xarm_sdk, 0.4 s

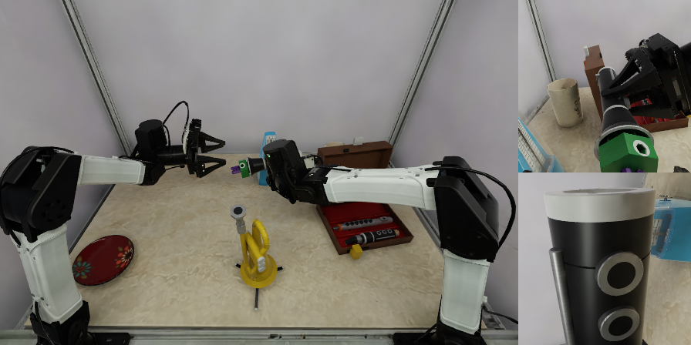R 414 -39 214, 93 14 -34, -32 -16 -93, 33. L 410 115 249, 11 -99 -1, -99 -11 -10, 73. Camera -170 7 659, 77 0 -64, 0 -100 0
right.set_servo_cartesian([414.3, -39.3, 213.8, -110.2, -6.1, -79.5])
right.set_gripper_position(294)
left.set_servo_cartesian([410.2, 114.6, 249.2, -94.4, -84.0, -169.5])
left.set_gripper_position(658)

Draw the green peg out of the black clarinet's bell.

right.set_servo_cartesian([420.9, -33.2, 249.5, -103.5, 0.0, -82.8])
right.set_gripper_position(0)
left.set_gripper_position(662)
